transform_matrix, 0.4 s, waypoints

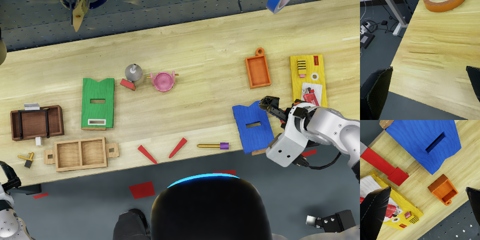R 254 -182 77, 31 24 -92, 51 78 37, 82. L 197 415 63, 71 49 -51, 37 -87 -32, 82. Camera 103 32 1029, 17 -2 -99, -11 -99 0
right matrix: -0.803 0.509 0.309 0.254 0.583 0.777 0.237 -0.182 -0.120 0.371 -0.921 0.077; gripper: 0.082
left matrix: 0.606 0.366 0.706 0.197 -0.040 -0.873 0.486 0.415 0.794 -0.323 -0.515 0.063; gripper: 0.082

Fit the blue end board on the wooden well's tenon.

right matrix: -0.953 0.136 0.271 0.231 0.168 0.981 0.098 -0.157 -0.253 0.139 -0.958 0.065
